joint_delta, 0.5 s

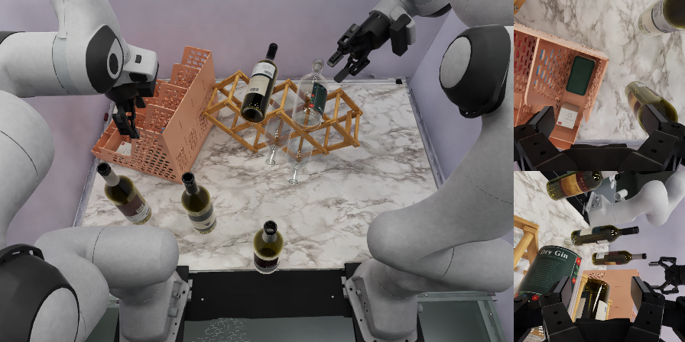R joints -17 17 11 -102 42 70 99, 468 -181 344, -55 72 -43, -11 45 89, 60. L joints 1 -41 1 -152 0 112 46, 334 310 315, 1 0 -100, -100 0 -1, 85. Camera -165 40 935, 50 -2 -87, -2 -100 1

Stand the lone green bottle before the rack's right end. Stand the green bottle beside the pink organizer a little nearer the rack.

R537353515387447534545499
